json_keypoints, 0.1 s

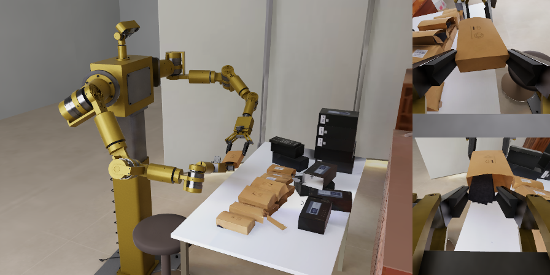R 530 -103 104, 4 92 -39, 99 2 14, 46. L 536 27 124, -1 -81 -58, -98 13 -15, 76. Camera 1022 -1741 879, -32 88 -34, 94 34 0
{"right": {"points": [525.4, -213.7, 150.2, 497.0, -103.8, 99.2, 562.5, -102.6, 108.2]}, "left": {"points": [538.0, 124.9, 194.2, 489.3, 33.6, 116.9, 583.2, 21.2, 131.8]}}

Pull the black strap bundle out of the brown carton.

{"right": {"points": [525.2, -216.4, 150.2, 500.2, -106.5, 99.5, 558.9, -105.4, 107.7]}, "left": {"points": [541.4, 125.2, 197.1, 497.0, 33.0, 120.3, 584.5, 22.6, 133.9]}}
